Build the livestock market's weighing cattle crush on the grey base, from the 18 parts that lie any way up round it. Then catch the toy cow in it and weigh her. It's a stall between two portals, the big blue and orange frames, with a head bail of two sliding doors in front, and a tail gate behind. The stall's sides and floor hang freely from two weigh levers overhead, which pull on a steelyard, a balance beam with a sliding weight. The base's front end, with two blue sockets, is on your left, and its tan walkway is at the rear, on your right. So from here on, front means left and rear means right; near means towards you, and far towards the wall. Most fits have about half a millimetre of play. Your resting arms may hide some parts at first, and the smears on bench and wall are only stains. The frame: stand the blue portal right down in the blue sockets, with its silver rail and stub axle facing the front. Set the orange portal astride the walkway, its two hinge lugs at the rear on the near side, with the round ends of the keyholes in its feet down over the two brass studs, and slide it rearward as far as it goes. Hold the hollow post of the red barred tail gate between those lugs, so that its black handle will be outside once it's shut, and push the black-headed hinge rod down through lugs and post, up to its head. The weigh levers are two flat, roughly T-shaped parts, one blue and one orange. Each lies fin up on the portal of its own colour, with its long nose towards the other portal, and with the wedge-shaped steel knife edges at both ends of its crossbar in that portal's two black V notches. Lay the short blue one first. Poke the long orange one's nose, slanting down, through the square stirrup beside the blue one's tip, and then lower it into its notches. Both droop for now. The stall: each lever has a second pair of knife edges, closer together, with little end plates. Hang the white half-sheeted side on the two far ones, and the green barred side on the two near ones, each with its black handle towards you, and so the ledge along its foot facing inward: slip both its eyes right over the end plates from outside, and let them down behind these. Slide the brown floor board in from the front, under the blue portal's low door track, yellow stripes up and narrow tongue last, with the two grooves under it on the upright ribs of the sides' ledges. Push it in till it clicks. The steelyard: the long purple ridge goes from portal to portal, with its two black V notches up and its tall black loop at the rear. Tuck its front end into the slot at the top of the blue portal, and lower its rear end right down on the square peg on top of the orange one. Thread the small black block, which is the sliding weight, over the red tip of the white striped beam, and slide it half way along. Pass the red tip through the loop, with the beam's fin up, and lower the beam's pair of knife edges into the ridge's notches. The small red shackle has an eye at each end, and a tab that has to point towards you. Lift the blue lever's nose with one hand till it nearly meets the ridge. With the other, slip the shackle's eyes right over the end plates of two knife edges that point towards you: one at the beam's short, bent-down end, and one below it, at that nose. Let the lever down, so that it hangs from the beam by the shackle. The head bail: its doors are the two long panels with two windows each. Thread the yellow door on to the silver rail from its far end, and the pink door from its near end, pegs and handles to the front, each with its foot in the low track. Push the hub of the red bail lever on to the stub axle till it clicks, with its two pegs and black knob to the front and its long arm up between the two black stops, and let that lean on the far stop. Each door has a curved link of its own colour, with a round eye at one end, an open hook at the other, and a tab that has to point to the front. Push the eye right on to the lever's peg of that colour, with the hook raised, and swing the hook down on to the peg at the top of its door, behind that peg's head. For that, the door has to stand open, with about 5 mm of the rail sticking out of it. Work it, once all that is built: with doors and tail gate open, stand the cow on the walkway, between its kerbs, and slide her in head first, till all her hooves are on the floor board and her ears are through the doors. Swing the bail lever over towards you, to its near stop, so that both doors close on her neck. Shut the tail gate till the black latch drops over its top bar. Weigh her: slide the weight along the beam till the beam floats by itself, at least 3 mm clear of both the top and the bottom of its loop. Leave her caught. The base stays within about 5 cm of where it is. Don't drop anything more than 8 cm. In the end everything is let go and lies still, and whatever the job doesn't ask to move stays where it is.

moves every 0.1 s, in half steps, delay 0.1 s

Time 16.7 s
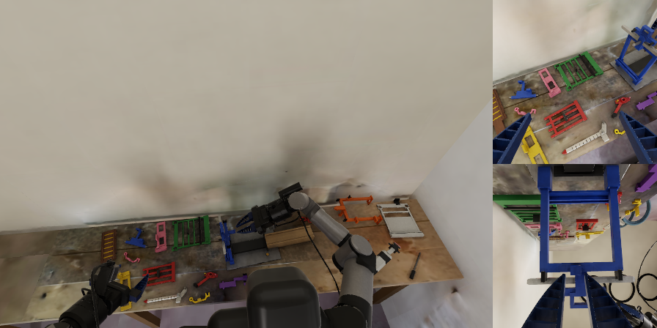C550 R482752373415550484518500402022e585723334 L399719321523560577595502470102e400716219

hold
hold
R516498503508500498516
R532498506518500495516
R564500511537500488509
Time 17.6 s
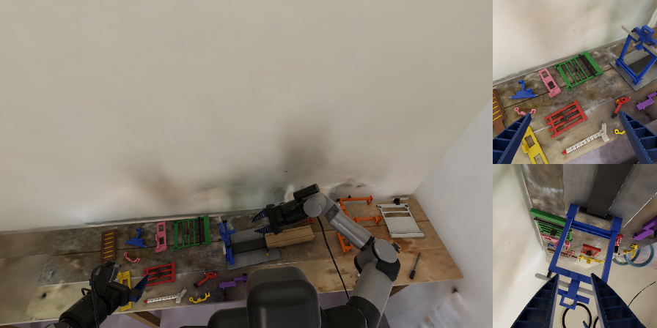C550 R503752376424565505525535410037e603717326 L399719321523560577595502470102e400716219

R631502515543490474500
R635508517541490474500
R633510515539490474500
R635514515535490472500
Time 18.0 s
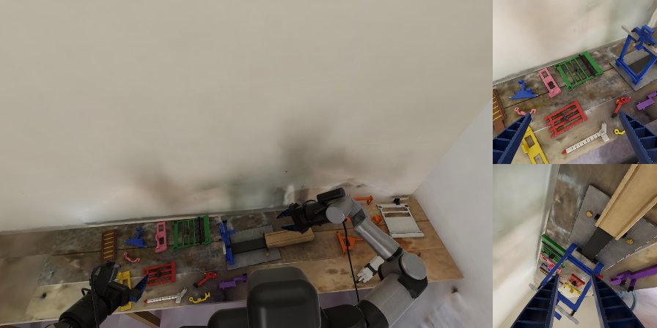C550 R531753380436573523541557429037e617711314 L399719321523560577595502470102e400716219

R633516515533490472500e541482438
R633518515531488472500e535486440
R634522513530488469500
R635524517530488467500
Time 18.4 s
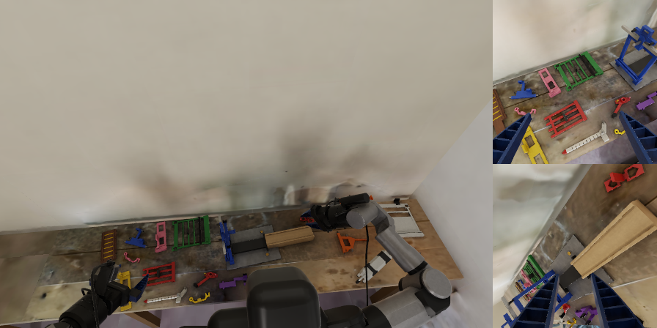C550 R558756384449578537560563450037e625706301 L399719321523560577595502470102e400716219

R635528517530486467500
R635534517530486465500
R635540517530486461500e514502455
R633544519530484457500e510522460
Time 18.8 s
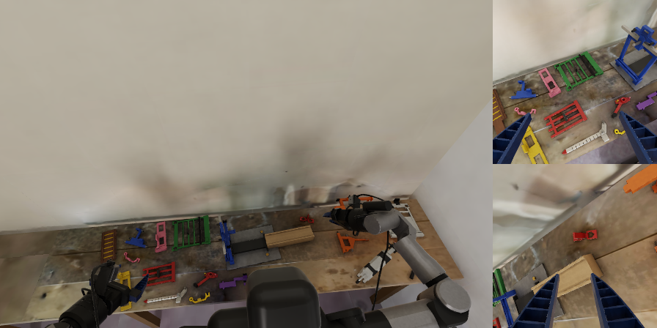C550 R585761388464578551580554474037e629701290 L399719321523560577595502470102e400716219

R625546522530482455500
R611552526528482451500
R595554529526482451500
R561550531520484461500
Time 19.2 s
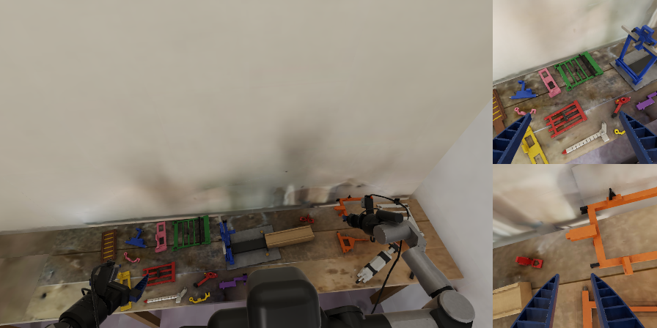C550 R610770394483574565597524498037e631705285 L399719321523560577595502470102e400716219

R534546532516488469500
R508540536509492484500
R494542538
R497522526
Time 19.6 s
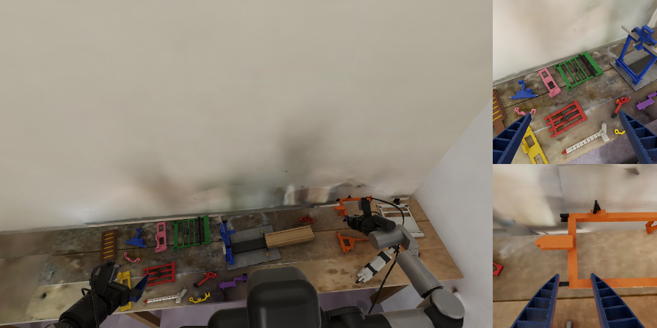C550 R617779401491570570600506507037e630712287 L399719321523560577595502470102e400716219

R498504510
hold
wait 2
R497514514
R493526528
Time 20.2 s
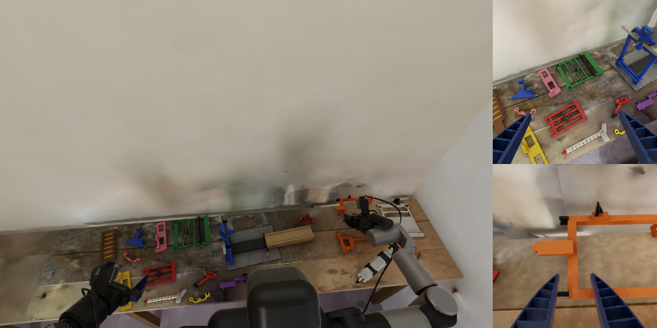C550 R616781404491570571600506507037e628716290 L399719321523560577595502470102e400716219

R490530532
R492528532
R495522524
R495516516
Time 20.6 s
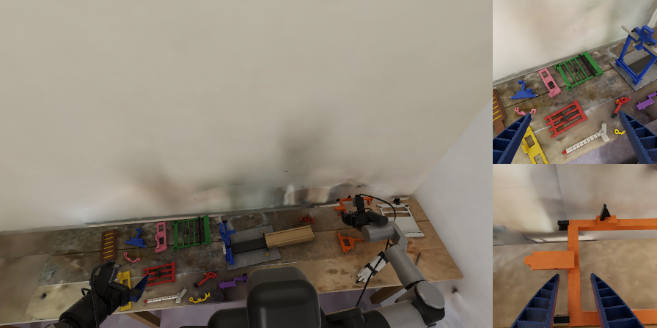C550 R615787409491570571600506507037e625722295 L399719321523560577595502470102e400716219

R498508508
R500506500
hold
hold
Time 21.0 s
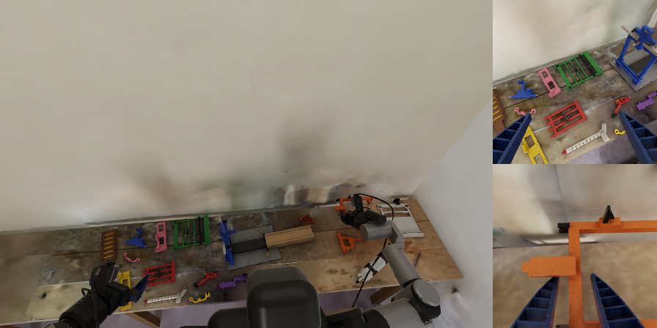C550 R615788411491570571600506507037e624724297 L399719321523560577595502470102e400716219

R500502500500500500463
R500502500500500500463
R500502500500500500477
R500502500500500500487
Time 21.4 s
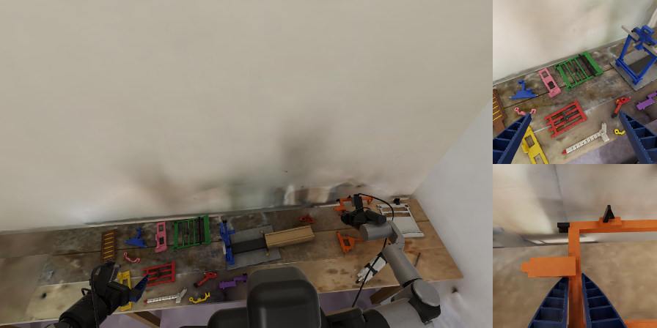C550 R615788411491570571600506507014e624724297 L399719321523560577595502470102e400716219

R500502500500500500487
R500500498500500500487
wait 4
R500482500
R500464500
R482436499503498510490
R464420498503494520490
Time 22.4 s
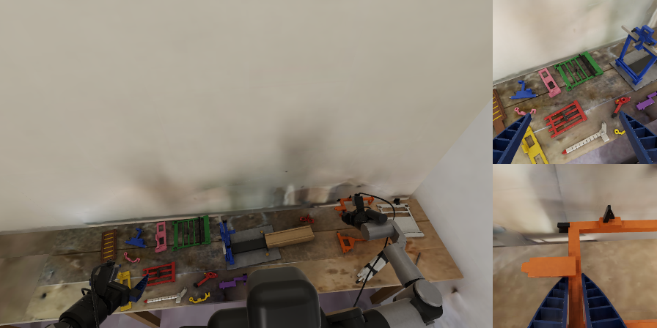C550 R614785410490571570599508506014e625722296 L399719321523560577595502470102e400716219

R440406489502492532490
R423394486504492542490
R411396482504492542490
R409404477502494540490
